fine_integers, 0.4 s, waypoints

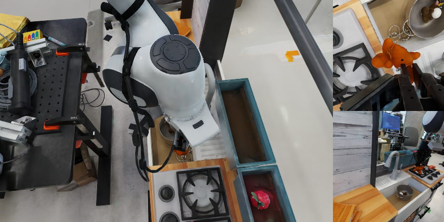R 654 -165 131, 12 0 -99, 32 95 4, 14. Camera 589 -370 701, 2 45 -89, 100 -6 -1
65428,-16485,13134,5003,29852,335,1373

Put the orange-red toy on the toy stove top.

69338,-28739,13913,-2144,29376,-1609,30
